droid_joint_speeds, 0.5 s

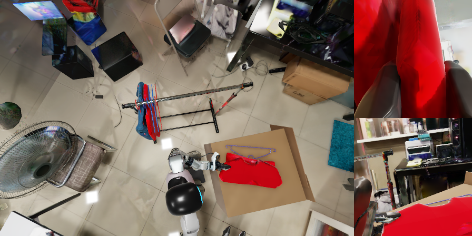R joints 17 -63 0 22 93 -18 87, 224 -274 228, 60 76 26, 80 -58 -14, 72. L joints -3 15 -46 10 -94 -30 -7, 323 24 47, 96 -26 -7, 1 -21 98, 22. Camera 18 209 1222, 4 18 -98, 97 -23 0

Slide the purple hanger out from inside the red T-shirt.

[0.00, 0.00, 0.00, 0.00, 0.00, 0.00, 0.00, 0.04, 0.00, -0.02, 0.00, -0.01, 0.02, -0.01, 0.01, 0.53]
